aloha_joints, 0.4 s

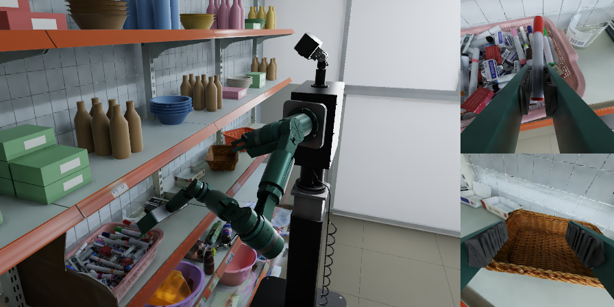R joints 88 -91 -67 -119 -146 -55 139, 455 -365 132, 87 34 -35, 42 -89 16, 74. L joints 115 31 -84 -121 -12 45 -53, 418 569 137, 71 -9 -70, -17 -99 -4, 13. Camera -225 1396 779, 35 -87 -34, -93 -37 0
[2.004, 0.533, -1.474, -2.104, -0.207, 0.794, -0.923, 0.17, 1.542, -1.584, -1.177, -2.072, -2.554, -0.958, 2.425, 0.93]

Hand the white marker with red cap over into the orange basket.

[1.940, 0.481, -1.383, -2.103, -0.212, 0.756, -0.896, 0.00, 1.563, -1.519, -1.229, -2.067, -2.510, -0.999, 2.386, 0.84]
